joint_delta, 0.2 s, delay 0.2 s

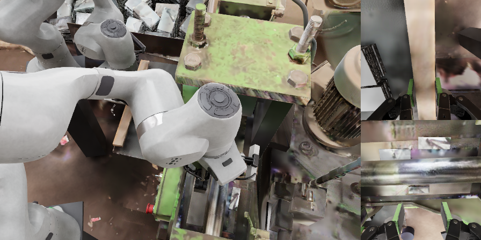R joints 7 -14 2 -142 1 127 28, 439 -241 234, -1 0 -100, -34 -94 0, 63. L joints -41 -1 12 -174 3 174 78, 259 152 31, 2 -2 -100, -94 33 -2, 36. Camera 347 -490 974, 7 48 -87, 99 -14 0

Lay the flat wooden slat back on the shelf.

R500492500495500501500499 L504558477526442521531464
